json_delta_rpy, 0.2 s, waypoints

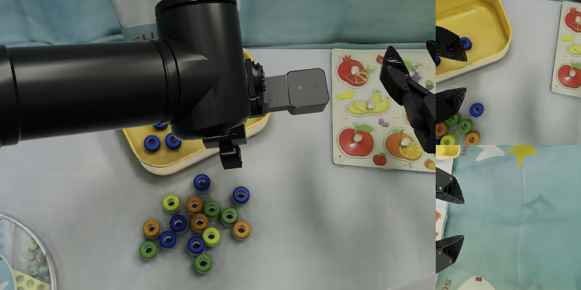R 511 -206 226, 94 7 -34, 8 -100 0, 49. L 453 39 85, 12 -12 -99, -99 -2 -12, 42. Camera 141 85 859, 37 -3 -93, -8 -100 0

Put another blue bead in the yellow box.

{"right": {"position": {"x": 0.1, "y": -0.1, "z": 0.0}, "rotation": {"roll": 0.0, "pitch": 0.0, "yaw": 0.1}}, "left": {"position": {"x": -20.0, "y": -4.9, "z": -4.2}, "rotation": {"roll": -3.0, "pitch": 1.6, "yaw": 7.4}}}
